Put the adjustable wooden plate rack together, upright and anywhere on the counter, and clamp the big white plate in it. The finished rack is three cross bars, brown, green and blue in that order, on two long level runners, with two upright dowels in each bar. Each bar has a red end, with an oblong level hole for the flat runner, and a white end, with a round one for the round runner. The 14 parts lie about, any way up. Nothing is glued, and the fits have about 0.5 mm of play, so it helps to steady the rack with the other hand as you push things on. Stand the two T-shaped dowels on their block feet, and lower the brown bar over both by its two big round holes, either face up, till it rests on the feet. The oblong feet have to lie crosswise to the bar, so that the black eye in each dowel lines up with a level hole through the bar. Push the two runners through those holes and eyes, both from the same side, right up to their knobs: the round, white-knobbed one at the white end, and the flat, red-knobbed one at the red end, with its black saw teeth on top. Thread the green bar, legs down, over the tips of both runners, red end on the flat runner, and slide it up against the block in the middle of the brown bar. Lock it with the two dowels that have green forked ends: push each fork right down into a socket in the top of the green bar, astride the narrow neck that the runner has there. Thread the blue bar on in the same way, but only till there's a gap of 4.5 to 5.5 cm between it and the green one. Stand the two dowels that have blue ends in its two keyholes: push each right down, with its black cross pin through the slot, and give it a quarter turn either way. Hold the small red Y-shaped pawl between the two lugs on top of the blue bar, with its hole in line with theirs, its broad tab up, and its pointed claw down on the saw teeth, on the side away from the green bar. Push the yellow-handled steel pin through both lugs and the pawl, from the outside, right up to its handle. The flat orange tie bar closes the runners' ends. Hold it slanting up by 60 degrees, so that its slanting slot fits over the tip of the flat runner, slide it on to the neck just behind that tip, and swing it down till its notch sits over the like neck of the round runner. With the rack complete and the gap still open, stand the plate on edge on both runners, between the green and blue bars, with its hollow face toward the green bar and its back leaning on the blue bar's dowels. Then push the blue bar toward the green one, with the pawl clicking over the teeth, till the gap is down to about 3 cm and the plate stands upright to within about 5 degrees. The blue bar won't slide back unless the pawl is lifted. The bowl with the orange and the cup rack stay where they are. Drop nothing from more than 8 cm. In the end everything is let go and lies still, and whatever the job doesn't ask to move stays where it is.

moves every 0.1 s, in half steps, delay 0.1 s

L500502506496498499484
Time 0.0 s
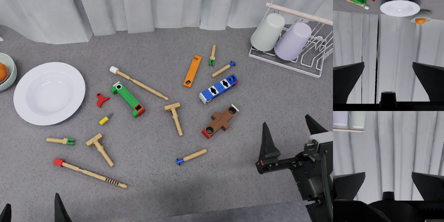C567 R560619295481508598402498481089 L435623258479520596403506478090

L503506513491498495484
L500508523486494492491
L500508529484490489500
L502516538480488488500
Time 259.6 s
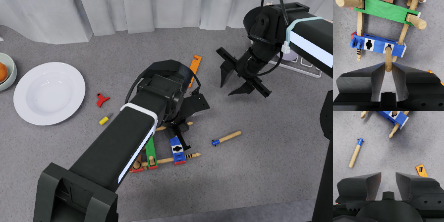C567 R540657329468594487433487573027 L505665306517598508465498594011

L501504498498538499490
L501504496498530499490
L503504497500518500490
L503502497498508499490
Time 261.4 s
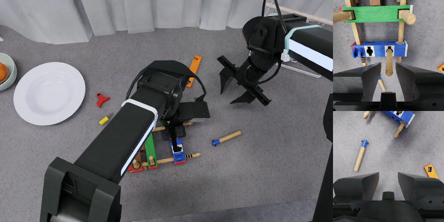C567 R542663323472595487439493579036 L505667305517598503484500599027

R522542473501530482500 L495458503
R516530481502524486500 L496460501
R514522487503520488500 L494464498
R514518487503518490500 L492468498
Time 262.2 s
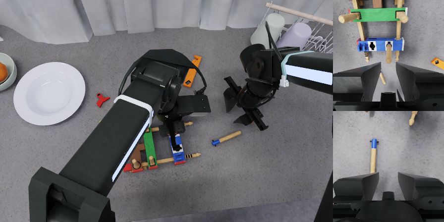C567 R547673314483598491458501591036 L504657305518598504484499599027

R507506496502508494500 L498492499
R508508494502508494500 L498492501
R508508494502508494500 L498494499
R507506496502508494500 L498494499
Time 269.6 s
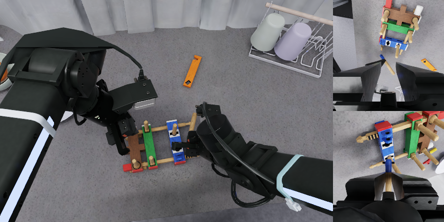C567 R513660297460578549409461488011 L482630294541591501464515592027

R459472505532466503490
R459472505532464503490
R458474503532464505490
R458474501532464505490
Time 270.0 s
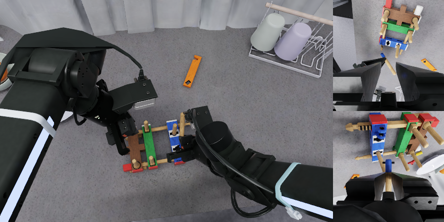C567 R507657297450569552414465463011 L482630294541591501464515592027

R459474499532464505490
R459474499532464505490
R459476499532464505490
R457474498532462505490
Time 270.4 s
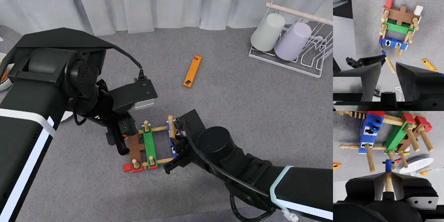C567 R502655296439560551424474441011 L482630294541591501464515592027

R457474498532462505490
R457476497532462505490
R461478498532464505490
R464478496528468504490
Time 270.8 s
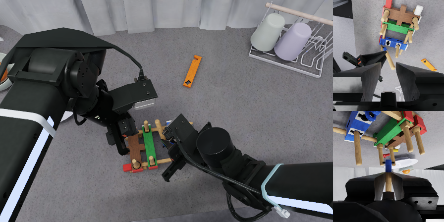C567 R495653295428553546439485422011 L482630294541591501464515592027

R471480498522476504490
R475482501519480505490
R475484499519480505490
R475482499519478505490
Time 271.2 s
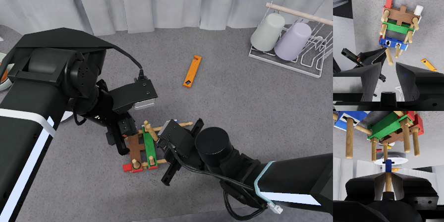C567 R492653295423548541450494414011 L482630294541591501464515592027

R479482500515484506490
R481486501513486506490
R481488501515484506490
R485486500511488505490
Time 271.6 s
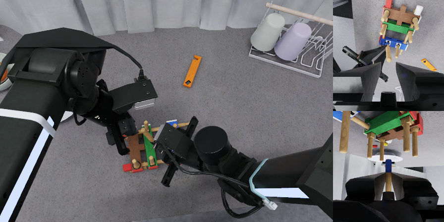C567 R489653294419545538458501409011 L482630294541591501464515592027

R489484501507492506490
R491484502505496505490
R493486502505498505490
R493486502503498505490
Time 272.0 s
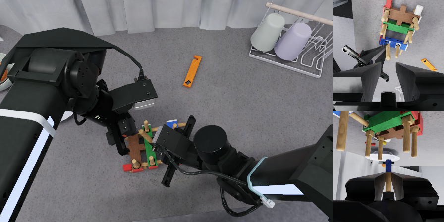C567 R488652294418545537460502408011 L482630294541591501464515592027

R493486502503498505490
R494490500
R496492501
R498494501
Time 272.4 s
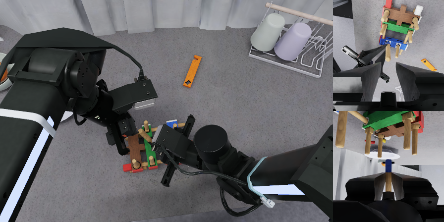C567 R488651294417543537461503408011 L482630294541591501464515592027

hold
hold
hold
L502508499
L506514500
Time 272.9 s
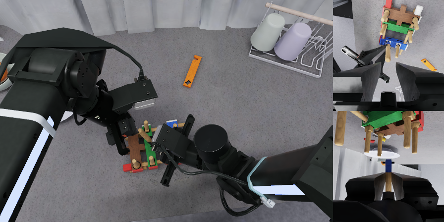C567 R488651294417542536461503408011 L482630293541591501464515592027

L510520503501498498500
L511522505
L507518504
L507514504
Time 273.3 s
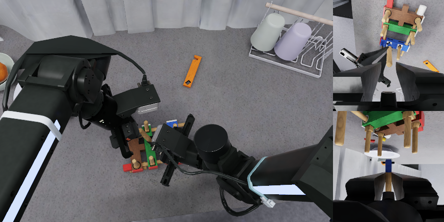C567 R488651294417542537461503408011 L483634293541591500465516592027

L507512504
L507512504
L505510504502498499500
L505512505
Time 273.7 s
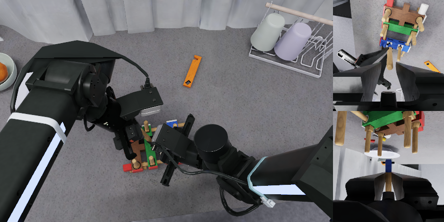C567 R488651295417542537461503408011 L484637292542591500465516592027

L507510506
L505506505
L501504502
hold
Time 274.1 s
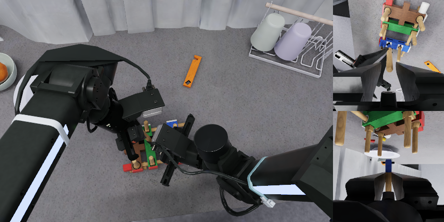C567 R488651295417542537461503408011 L485638293542591501465515592027

hold
L501500504500498500472
L499500504500498500472
L499500502500498500485
